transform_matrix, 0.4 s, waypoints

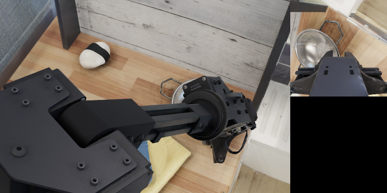R 328 -99 31, 33 17 -93, -81 -45 -37, 21. Camera 5 -141 605, 49 22 -84, 41 -91 0
matrix: 0.484 -0.812 0.325 0.328 -0.875 -0.453 0.169 -0.099 0.010 -0.367 -0.930 0.031; gripper: 0.021

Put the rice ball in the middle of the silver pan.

matrix: 0.553 -0.783 0.285 0.330 -0.833 -0.523 0.181 -0.063 0.008 -0.338 -0.941 0.076; gripper: 0.056
